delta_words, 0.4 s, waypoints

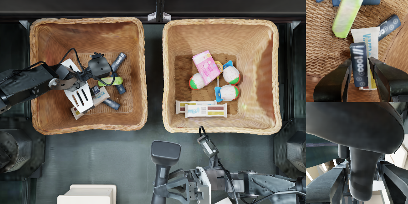R 11 561 -169, -100 2 -1, 2 100 0, 38. L -195 741 64, 20 98 -7, 48 -16 -86, 22. Camera 801, 0 100 5, 100 0 0

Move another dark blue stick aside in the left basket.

R right 0 tipaway 0 close 38 L left 5 up 17 away 53 tipaway 13 ccw 18 tipleft 3 close 22
